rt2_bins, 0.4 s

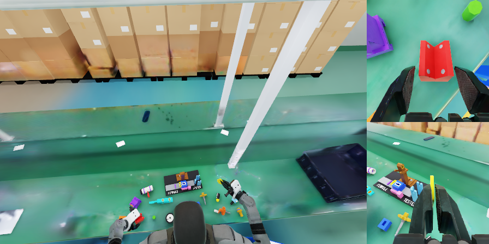R 259 -217 229, 79 56 -24, 58 -82 0, 4. L 131 311 37, 28 -35 -89, -79 -62 -1, 52. Camera -47 25 1129, 66 -4 -75, -7 -100 -1

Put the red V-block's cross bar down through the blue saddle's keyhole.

0 128 128 128 128 128 128 255 129 127 120 128 128 128 92
